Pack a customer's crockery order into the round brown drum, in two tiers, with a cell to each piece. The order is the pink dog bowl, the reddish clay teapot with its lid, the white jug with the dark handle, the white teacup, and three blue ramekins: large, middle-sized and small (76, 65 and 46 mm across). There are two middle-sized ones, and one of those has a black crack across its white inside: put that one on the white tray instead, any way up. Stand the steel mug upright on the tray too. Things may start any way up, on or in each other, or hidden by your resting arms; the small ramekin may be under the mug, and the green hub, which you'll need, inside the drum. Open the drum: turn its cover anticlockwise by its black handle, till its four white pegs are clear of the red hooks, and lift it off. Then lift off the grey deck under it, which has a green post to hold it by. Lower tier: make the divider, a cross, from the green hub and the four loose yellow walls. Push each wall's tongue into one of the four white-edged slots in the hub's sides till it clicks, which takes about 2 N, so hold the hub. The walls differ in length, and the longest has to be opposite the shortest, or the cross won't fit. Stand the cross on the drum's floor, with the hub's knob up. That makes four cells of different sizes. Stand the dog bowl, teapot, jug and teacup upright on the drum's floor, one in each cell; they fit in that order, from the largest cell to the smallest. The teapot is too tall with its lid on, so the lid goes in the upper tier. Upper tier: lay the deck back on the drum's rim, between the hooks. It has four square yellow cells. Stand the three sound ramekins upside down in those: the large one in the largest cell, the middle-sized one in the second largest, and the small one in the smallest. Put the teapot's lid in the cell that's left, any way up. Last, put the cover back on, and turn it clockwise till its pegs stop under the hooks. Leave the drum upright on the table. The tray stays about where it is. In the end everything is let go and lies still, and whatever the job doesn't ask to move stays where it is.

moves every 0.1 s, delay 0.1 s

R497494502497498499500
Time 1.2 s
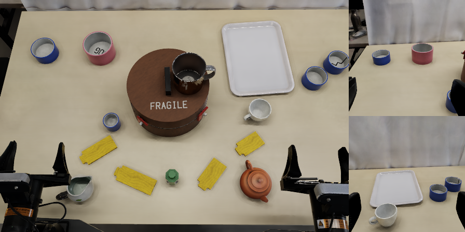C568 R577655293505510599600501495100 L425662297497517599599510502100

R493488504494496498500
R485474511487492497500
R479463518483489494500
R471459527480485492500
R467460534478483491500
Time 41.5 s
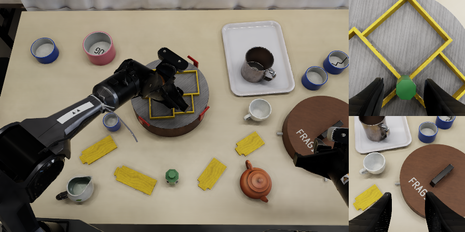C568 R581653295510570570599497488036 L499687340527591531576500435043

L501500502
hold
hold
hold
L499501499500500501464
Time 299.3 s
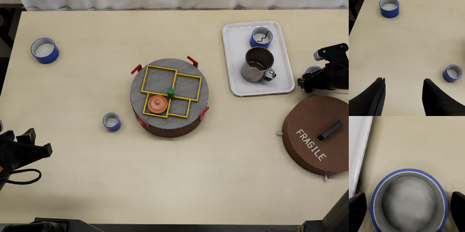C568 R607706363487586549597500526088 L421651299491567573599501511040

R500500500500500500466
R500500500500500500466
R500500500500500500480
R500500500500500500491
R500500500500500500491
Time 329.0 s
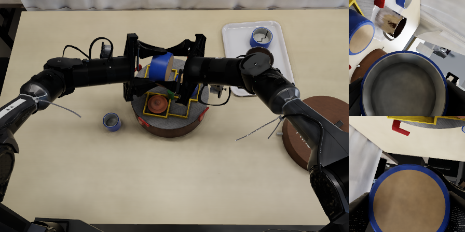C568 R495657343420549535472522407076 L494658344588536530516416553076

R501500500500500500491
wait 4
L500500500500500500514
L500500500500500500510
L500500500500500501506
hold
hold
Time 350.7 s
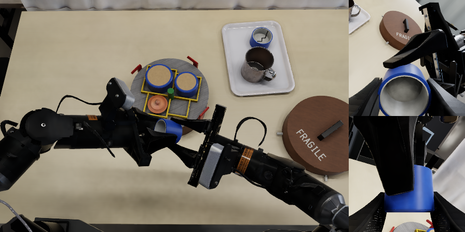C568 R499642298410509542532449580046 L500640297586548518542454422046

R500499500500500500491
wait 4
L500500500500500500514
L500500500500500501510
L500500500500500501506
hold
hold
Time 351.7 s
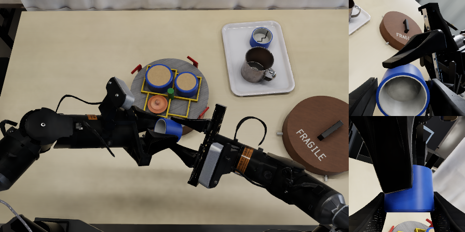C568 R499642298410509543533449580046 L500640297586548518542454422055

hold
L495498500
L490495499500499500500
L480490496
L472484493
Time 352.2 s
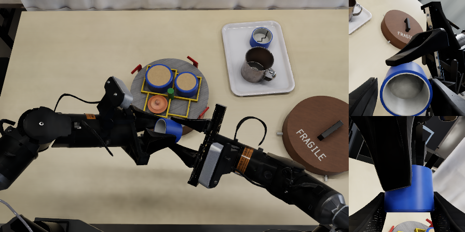C568 R499642298410509543533449580046 L498640297585549518543454422055

R500500498503500498490 L465484492501498502500
R500500497505499496490 L461487494501496504500
R501500497514499489490 L451498503501486511500
R503502498521500483490 L442507510502477516500
R504503501527501477490 L433514515502469519500
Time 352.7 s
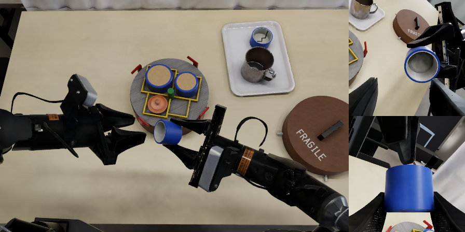C568 R500641297410510542529441576046 L482636297580554525552457426055

R506505504529501473490 L427517519503465520500
R507510508529501470490 L424519517504462519500
R508514512528502469490 L422520514504461518500
R509520516526502467490 L421520507504462516500
R510524519525501466490 L420520502505462515500
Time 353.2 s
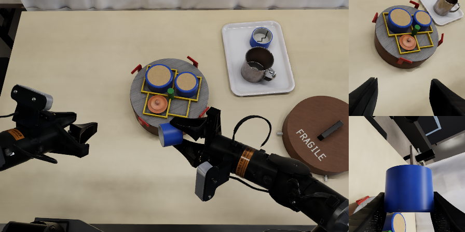C568 R502643298416526548500412547046 L453643303542570557589479460055

R510529523523501465490 L423520495506464515500
R510535525521500463490 L426519491507465514500
R510539527519499461490 L441514491507472511500
R510541528517499461490 L456508492506479509500
R509541530516498460490 L476503496505489505500
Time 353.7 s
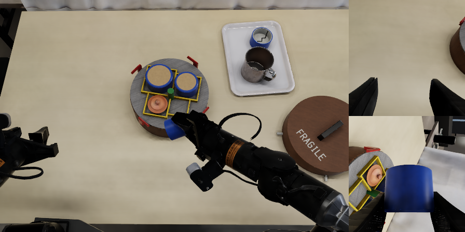C568 R505654307433546558456412520046 L425651300499570571600499503055

R509541531515497460490 L488500499504494503500
R508539532515496460490 L495498501503498501500
R507538533514495460490 L498498501503499501500
R504535534515495460490 L499498501
R502532536515494460490 L499498501
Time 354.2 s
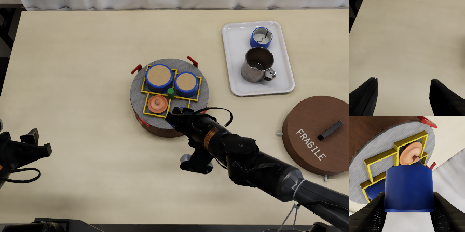C568 R507669318458564564417444501046 L421652299491569572599501511055

R498527537516493461490 L500498501
R497523538516493462490
R497517531514495469490
R498511524511496476490
R501506514507498485490
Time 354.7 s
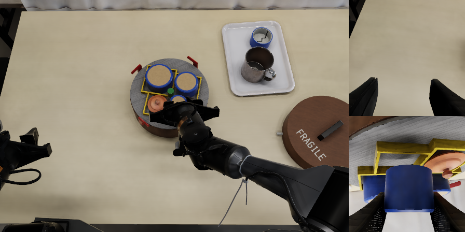C568 R504679331481566573402488485046 L421651299490567573599502511055

R503503508504500491490
R505501504502501494490
R505501503502501495490
R505502502502501496490
R506502502501501496490
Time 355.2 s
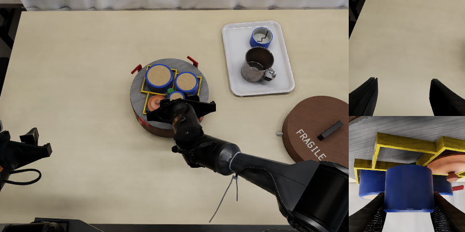C568 R503679334484564575402496483046 L421651299490567573599502511055

R505502502501501497490
R503501501
R502501500
hold
hold
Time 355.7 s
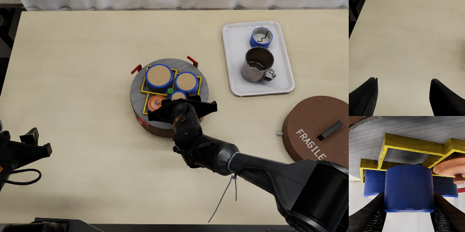C568 R504680334487564576401499484046 L421651299490567573599502511055

hold
R500502500
R501504500499500499490
R501505500
R502506500498501499490
R501505500
R501503500
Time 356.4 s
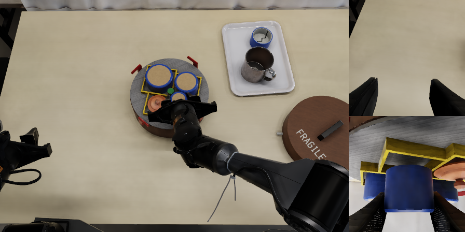C568 R504681334488565575401500484046 L421651299490567573599502511055

hold
hold
hold
hold
hold
hold
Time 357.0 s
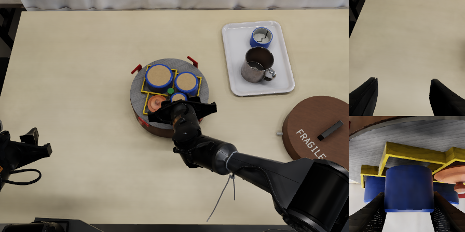C568 R504682334488565575401500484046 L421651299490567573599502511055

hold
R500501500
R499503499500499500490
R499503499
R499502499
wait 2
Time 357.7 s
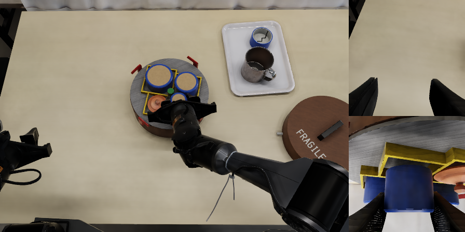C568 R504682334488565575401500484046 L421651299490567573599502511055

hold
R500502499
R500502499
R500502499
R500502499
R500502498
R500502499
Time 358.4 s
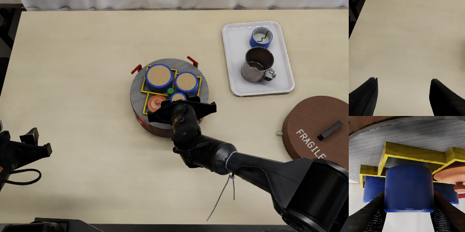C568 R504682334488565575401500484046 L421651299490567573599502511055

hold
hold
R499501500
R499503500
R499502499
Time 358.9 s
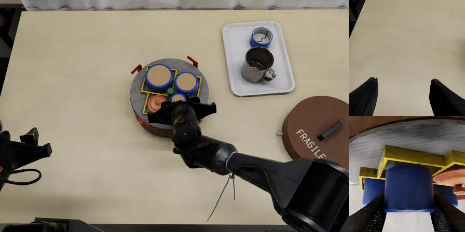C568 R504682334487566574401500483046 L421651299490567573599502511055

R500501500
R500500500
hold
R500502500
R500504500
R500506500
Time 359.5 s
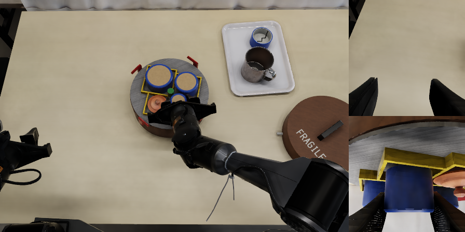C568 R504683334488565575401500484046 L421651299490567573599502511055

R500507499
R500505499
R500503500
hold
hold
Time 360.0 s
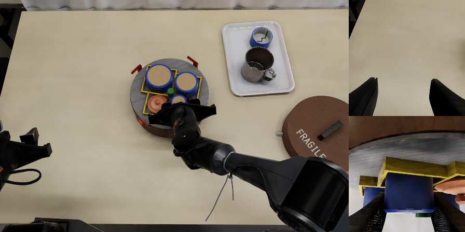C568 R504685334488565575401500484046 L421651299490567573599502511055

R499501499500500500519
R499501499500500500519
R500501500499500500513
R500500500
hold
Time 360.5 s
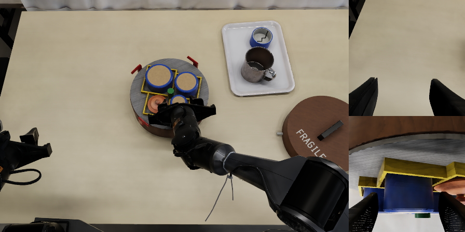C568 R504685334488565575401500484064 L421651299490567573599502511055

hold
R501495496
R502490492
R504483483
R506476475
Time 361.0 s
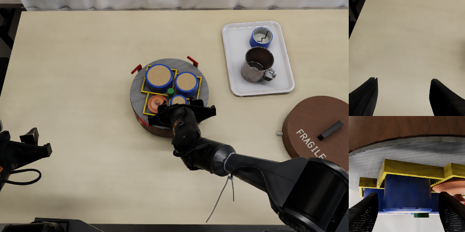C568 R504684332487566574401499483064 L421651299490567573599502511055

R518476478500507503500
R529479483499513507500
R545485493497524514478
R557489500495532520478
R564492504495539525489
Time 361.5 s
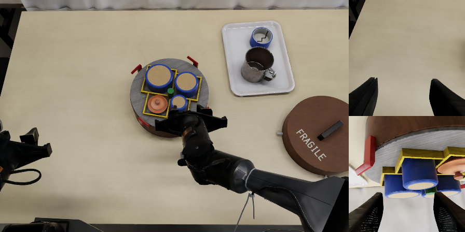C568 R511676324490567574401489497048 L421651299490567573599502511055

R566493504496541528500
R564493502497542529500
R561493500498542529500
R558493498500542530500
R556494497501542530500
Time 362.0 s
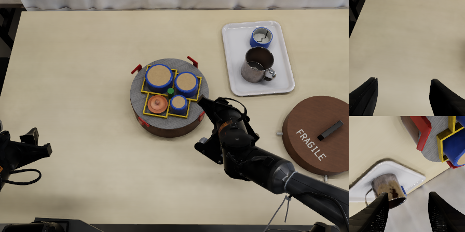C568 R535674325504569572424455547042 L421651299490567573599502511055

R554494496502542529500
R552495495502542529500
R549496493503542529500
R547497492504542529500
R545498492505543529500
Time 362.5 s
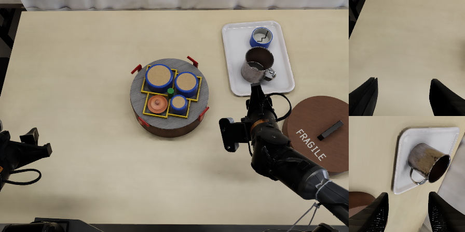C568 R555672323516571569483433573042 L421651299490567573599502511055

R543499492505543528500
R541500491506543528500
R540502491506543527500
R538503490507544527500
R537504491507544526500
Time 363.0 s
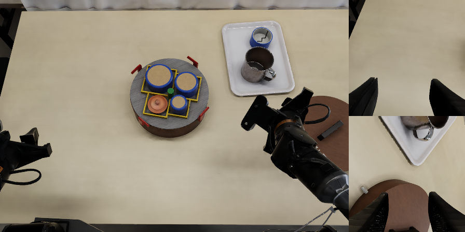C568 R570672321526574563548434558042 L421651299490567573599502511055

R536506491507544525500
R535507491507544525500
R533508491508545524500
R532509491508545523500
R531510491508546522500
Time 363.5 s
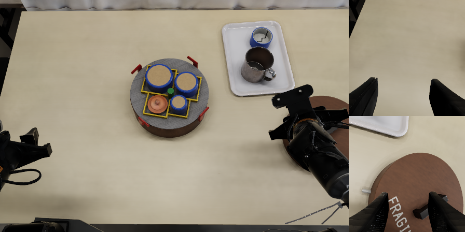C568 R583674318535578552589455509042 L421651299490567573599502511055

R531510491508546521500
R529510493508547520500
R528509494509547520500
R527509494509546518500
R527509493509545517500
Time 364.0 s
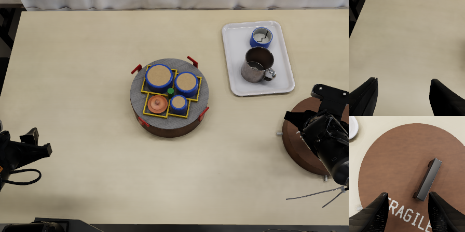C568 R594679315540584538584483448042 L421651299490567573599502511055

R522507494508536513500
R516505496506528510500
R510502498504516505500
R506500500502509502500
R504498500501504501500
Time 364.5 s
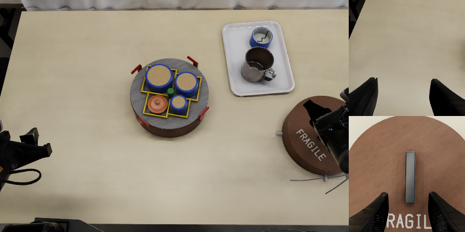C568 R600682313541587529558500419042 L421651299490567573599502511055

R503498500
R503498501
R502498501
R502498501
hold
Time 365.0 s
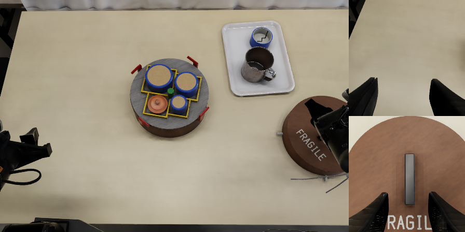C568 R600682313541587529557501418042 L421651299490567573599502511055

hold
hold
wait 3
R502503501
R504507502
R506516505
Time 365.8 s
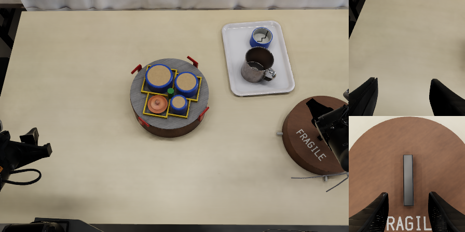C568 R601682313541587527555500417042 L421651299490567573599502511055

R508522507500499499500
R509527508
R510529508
R509526507
R507523506
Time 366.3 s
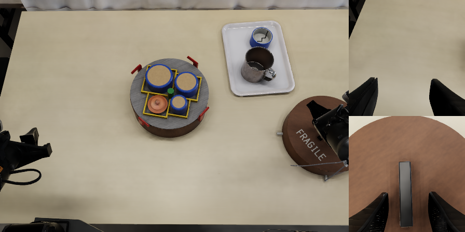C568 R605690315542587526554499416042 L421651299490567573599502511055

R504516504
R502511502
R499507500
R498505499
R498504498
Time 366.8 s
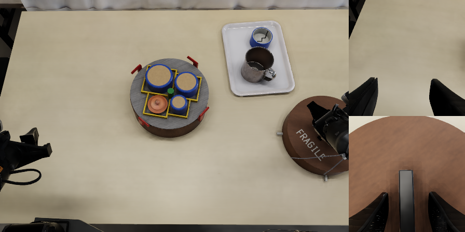C568 R608695317543586527554499416042 L421651299490567573599502511055

R498504498
R498503498
R498504498
R498503498
hold
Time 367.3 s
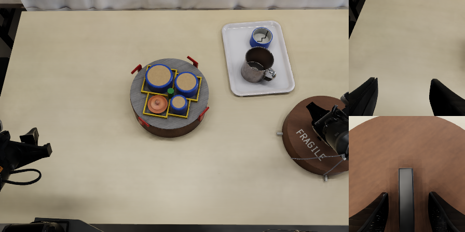C568 R607696317542587527555499417042 L421651299490567573599502511055

hold
hold
R500499501500500500473
R500499500500500500473
R500500500500500500485
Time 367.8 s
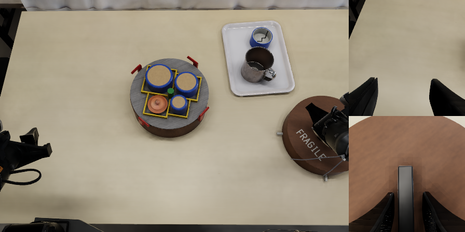C568 R607696316542587527556499417023 L421651299490567573599502511055

hold
hold
hold
hold
R500499500500500500484
R500500500500500500484
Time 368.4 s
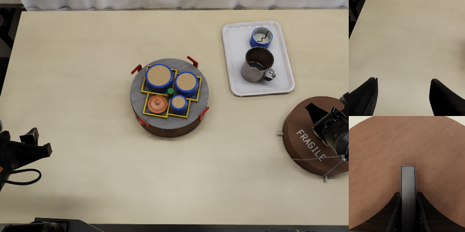C568 R607696316542587527556499417015 L421651299490567573599502511055

R500500500500500500487
R500499501500500500487
R500500501500500500487
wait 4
R500494500
R501488500
R496477504501498500490
R493466508501496499490
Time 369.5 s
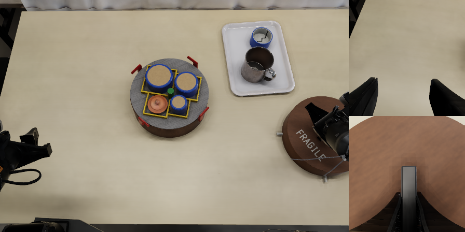C568 R606695317540587527556500417014 L421651299490567573599502511055

R479460520502489498490
R465458529503482498490
R450458534504477498490
R443457535505474498490
R437458531504473498490
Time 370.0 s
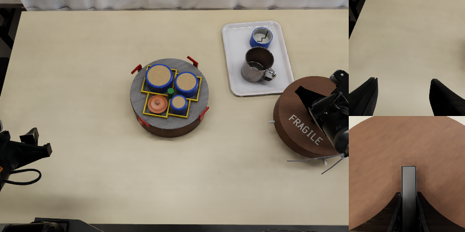C568 R595681327535586538571502430014 L421651299490567573599502511055

R434459527504472498490
R431462521503472499490
R429464516502472499490
R426467512502472499490
R424470509501471499490
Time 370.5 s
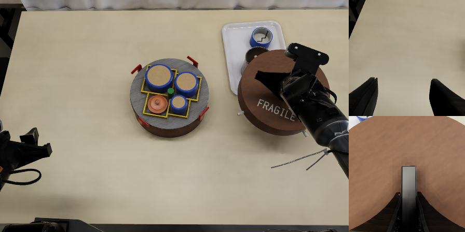C568 R568667337519584552592503462014 L421651299490567573599502511055

R423476505500471499490
R422480502499471498490
R421486499498472498490
R420490498498473498490
R420496498497474498490
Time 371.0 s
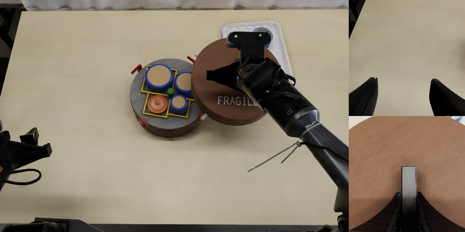C568 R536659340498584554600502500014 L421651299490567573599502511055

R420500499497475497490
R423506503498478498490
R426510506498481498490
R443510507499486499490
R458508506500490499490
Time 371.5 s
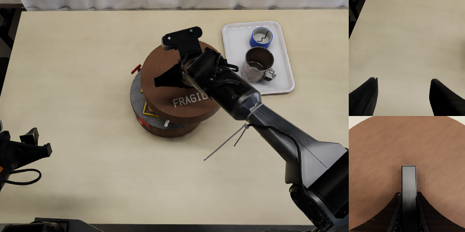C568 R505663342485587548595500531014 L421651299490567573599502511055

R477502503501494500490
R489496502501497501490
R495493500
R496492500
R497493499
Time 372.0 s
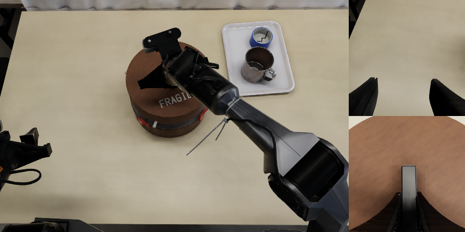C568 R498666344483587546593499537014 L421651299490567573599502511055

R497493500
R498494499
R498495499
R499496499
R500496500
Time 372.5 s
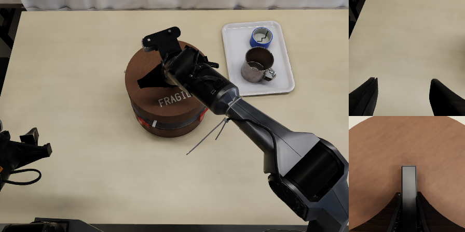C568 R498666344482587546593499537014 L421651299490567573599502511055

R500497500
R500498500
hold
hold
hold
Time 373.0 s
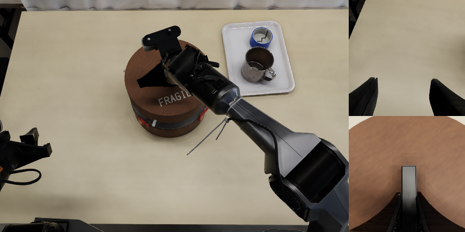C568 R497665344482587546593500537014 L421651299490567573599502511055

hold
R500502500
R499504501501500499490
R499507501
R499509501
R499512501
R499514501
R499514501
R499515501
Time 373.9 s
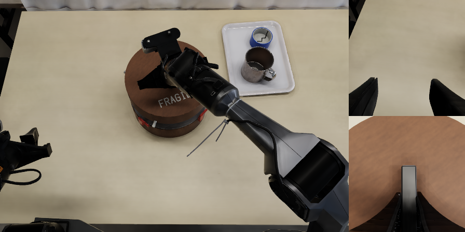C568 R497666344482586547593499537014 L421651299490567573599502511055

R499515501
R499516501
R499514501
R500513501
R500512501
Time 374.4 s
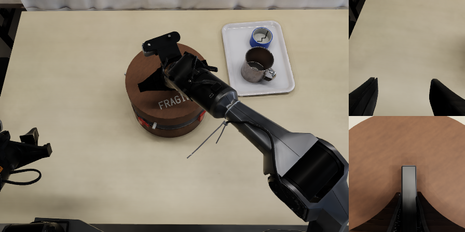C568 R497669344482586547593499537014 L421651299490567573599502511055

R500512501
R500513502
R500513502
R500514501
R500515501
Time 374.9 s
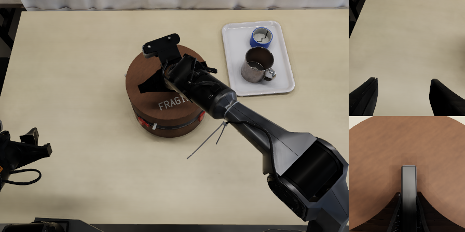C568 R497671344482586547593499537014 L421651299490567573599502511055

R500516501
R500517501
R500515501
R500514501
R500514501
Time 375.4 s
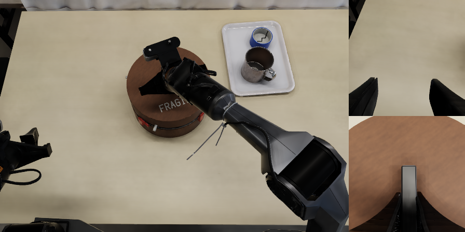C568 R497674344482586547593499537014 L421651299490567573599502511055

R500512501
R500511501
R500509501
R500508501
R500508500
R500508500
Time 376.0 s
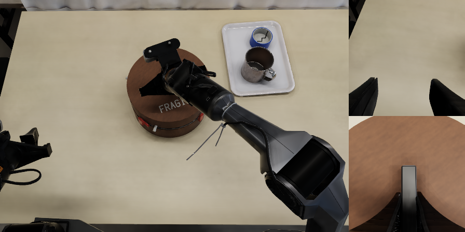C568 R497675344482586547593499537014 L421651299490567573599502511055

R500507500
R500505500
hold
hold
hold
